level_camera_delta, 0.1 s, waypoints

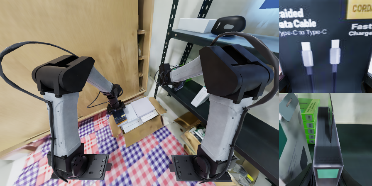R 303 359 483, 82 32 48, 51 -2 -86, 29. L -179 562 333, 0 100 -1, 89 0 46, 83. Camera 863, 0 72 70, 100 0 0

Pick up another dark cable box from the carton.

R498498498500501499501 L500500498499500500483
